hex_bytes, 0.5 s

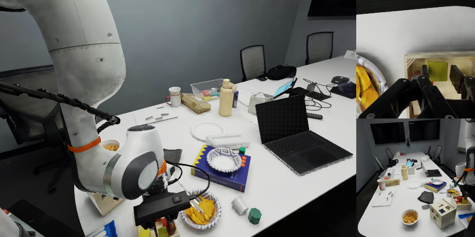R -77 572 285, 8 97 -23, -96 0 -30, 37. Camera 649, -3 52 86, 100 5 0

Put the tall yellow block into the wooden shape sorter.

7F880089580080080094F
